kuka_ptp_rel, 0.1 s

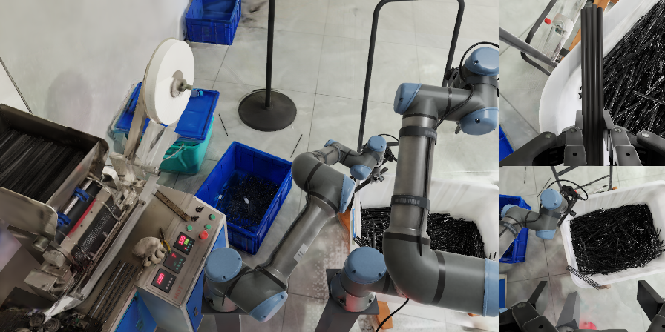R joints -102 -65 -87 -102 88 7, 301 -429 1202, 26 -9 -96, -34 -94 0, 88. L joints -128 -164 -48 -46 87 15, 613 -441 526, 12 -17 -98, -80 -59 0, 21. Camera -537 137 2062, 63 0 -78, 0 -100 0

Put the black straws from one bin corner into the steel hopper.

L: PTP_REL {A1 0.00, A2 1.24, A3 -0.30, A4 -0.93, A5 0.00, A6 0.00}
L: GRIP(0.3)
